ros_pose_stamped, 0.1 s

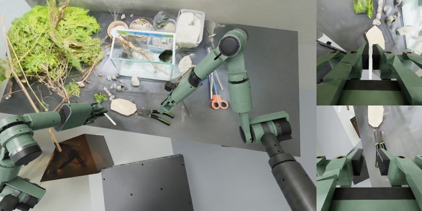R 433 -165 133, -24 55 -80, 71 -46 -53, 26. L 458 80 104, 18 -40 -90, 56 -71 43, 6. Camera 303 -125 825, 19 -3 -98, -17 -99 0
right_pose: {position: {x: 0.4331, y: -0.1652, z: 0.1334}, orientation: {x: -0.856, y: -0.409, z: -0.011, w: 0.317}}
right_gripper: {position: 0.0257}
left_pose: {position: {x: 0.4577, y: 0.0802, z: 0.1037}, orientation: {x: 0.925, y: 0.308, z: 0.023, w: 0.223}}
left_gripper: {position: 0.0055}

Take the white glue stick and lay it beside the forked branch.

right_pose: {position: {x: 0.4518, y: -0.2240, z: 0.1256}, orientation: {x: -0.807, y: -0.521, z: -0.037, w: 0.274}}
left_pose: {position: {x: 0.4644, y: 0.1254, z: 0.0914}, orientation: {x: 0.905, y: 0.405, z: 0.013, w: 0.126}}
left_gripper: {position: 0.0000}
